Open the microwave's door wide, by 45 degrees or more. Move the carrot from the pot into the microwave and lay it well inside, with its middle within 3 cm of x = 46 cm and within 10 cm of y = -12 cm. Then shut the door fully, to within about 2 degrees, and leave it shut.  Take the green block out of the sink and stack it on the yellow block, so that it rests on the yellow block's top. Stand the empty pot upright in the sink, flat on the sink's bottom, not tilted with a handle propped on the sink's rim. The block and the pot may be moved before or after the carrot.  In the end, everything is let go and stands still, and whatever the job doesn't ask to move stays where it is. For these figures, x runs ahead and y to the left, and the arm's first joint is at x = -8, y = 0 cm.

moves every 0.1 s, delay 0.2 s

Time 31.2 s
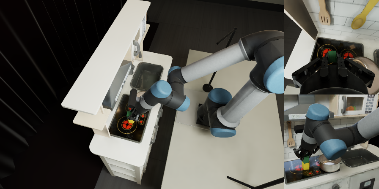C555 R483717368450586505510500599025

hold
R500500500500500500525
R500499500500500500525
R500499500500500500525
R500499500500500500519
R504490500500500499507
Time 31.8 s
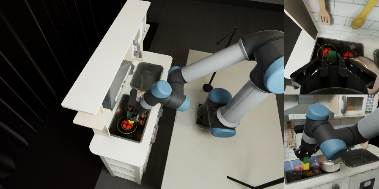C555 R484717368450586505510500599043

R508480499
R510479501502497495500
R510486502503494492500
R511492505504492489500
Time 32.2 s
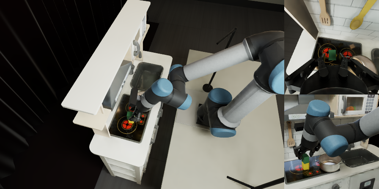C555 R486712368452587505510500600050

R514492507504493489500
R518493510505492487500
R521494512506491486500
R527496517507489482487
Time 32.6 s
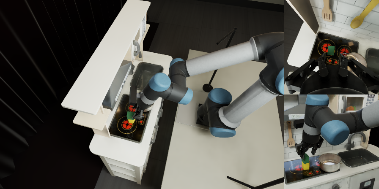C555 R491710370465594505499494600050

R531497520508488479487
R530498520508487478482
R526499518508488480494
R517502513506490485495
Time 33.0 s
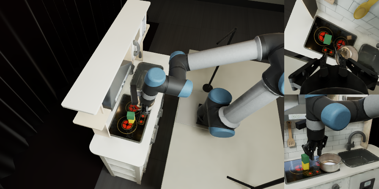C555 R502709376488599511482487598037

R510503509505492488500
R503502503502496493500
R500500501501498497500
hold
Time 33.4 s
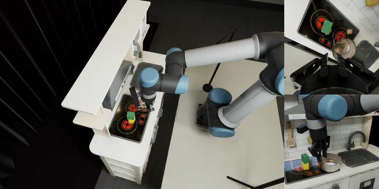C555 R507710379504598517469485594032

hold
hold
hold
R498511503
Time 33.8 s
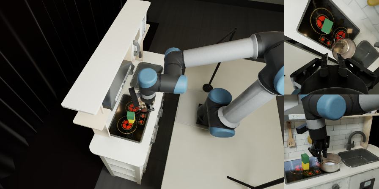C555 R507710379503598517469485594032

R496523506
R497529506
R499527504
R501521502
R501518502
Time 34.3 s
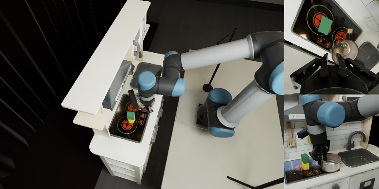C555 R506718381503599517469485594032

R501510501
R501505501
R501502501
R501502501
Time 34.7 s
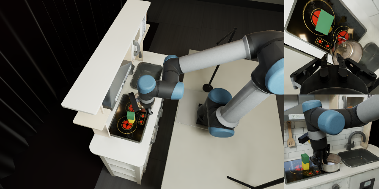C555 R506722381503599517469485594032

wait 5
R500500500500500500468
R500500500500500500468
R500499500500500500469
R500499500500500500483
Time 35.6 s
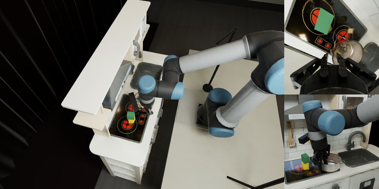C555 R506723381503599517469485594017

R500499500500500500494
R500499500500500500494
R500489501500500500494
R501479503
R504477519501498501494
